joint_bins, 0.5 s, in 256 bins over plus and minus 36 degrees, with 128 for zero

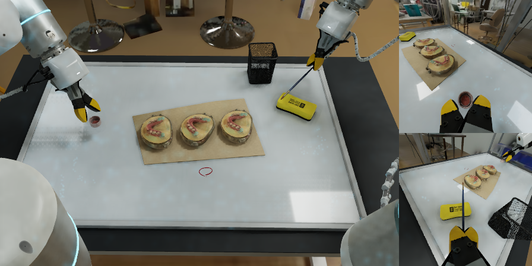R joints -61 45 17 39 -106 -34 -51, 906 -321 106, -39 46 -80, 68 73 8, 3. L joints 89 60 23 69 49 -3 39, 762 296 73, -42 -49 -76, -76 65 0, 30. Camera 62 29 838, 64 -2 -77, -3 -100 0

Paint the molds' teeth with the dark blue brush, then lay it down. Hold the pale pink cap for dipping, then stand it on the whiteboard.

104 114 128 150 137 140 200 0 128 128 128 128 128 128 128 0
